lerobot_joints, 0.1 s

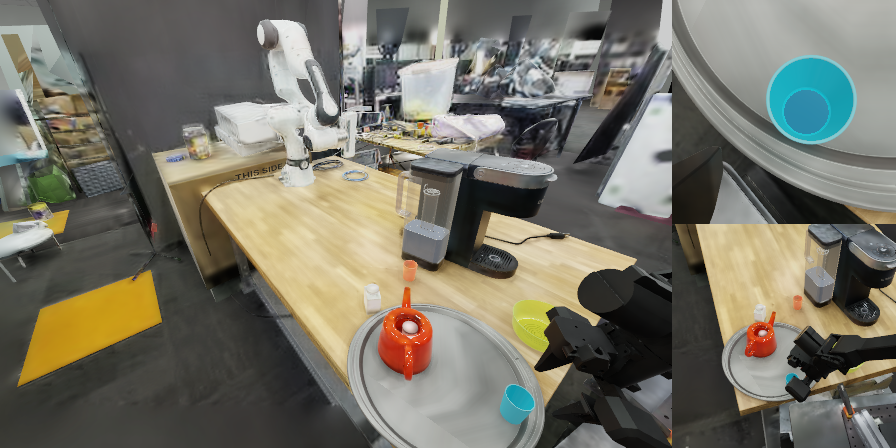R joints 50 91 47 -19 0 0, 226 268 95, 29 34 -89, 76 -65 0, 67. Camera 154 648 528, 79 -36 -50, -43 -90 -4
{"j1.pos": 49.8, "j2.pos": 90.9, "j3.pos": 46.7, "j4.pos": -18.7, "j5.pos": 0.1, "j6.pos": 0.5, "grip.pos": 77}

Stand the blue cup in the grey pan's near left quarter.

{"j1.pos": 49.8, "j2.pos": 92.0, "j3.pos": 46.7, "j4.pos": -17.4, "j5.pos": 0.0, "j6.pos": 0.5, "grip.pos": 79}
